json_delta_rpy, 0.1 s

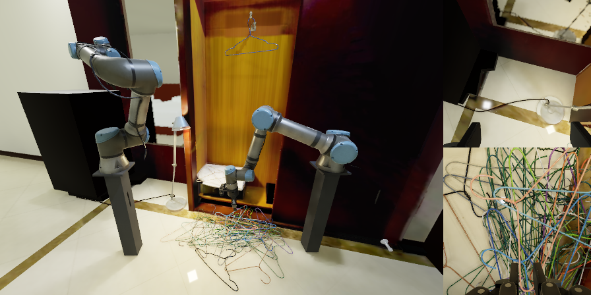R 83 -86 294, -4 -13 -99, 100 -8 -3, 18. L 380 710 1082, 49 0 -87, 1 -100 0, 88. Camera -946 46 1149, 93 -3 -35, -3 -100 1

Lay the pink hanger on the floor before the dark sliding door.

{"right": {"position": {"x": 1.5, "y": -0.3, "z": -10.6}, "rotation": {"roll": 0.0, "pitch": 0.1, "yaw": -0.5}}}
